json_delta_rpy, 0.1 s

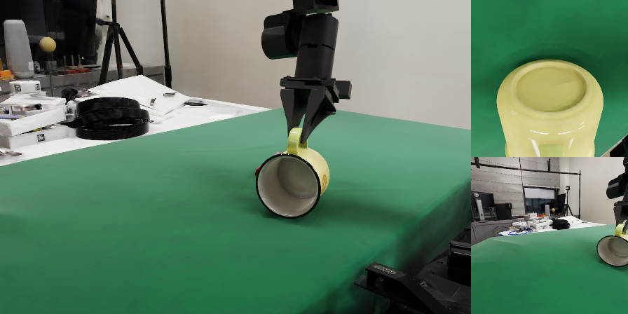R 364 108 118, -13 38 -92, -96 -29 1, 13. Camera 30 624 260, 63 -72 -27, -75 -66 0

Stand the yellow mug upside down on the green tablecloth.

{"arm": {"position": {"x": -1.6, "y": 0.1, "z": 9.5}, "rotation": {"roll": -0.5, "pitch": 0.5, "yaw": 0.2}, "grip": 0.00}}
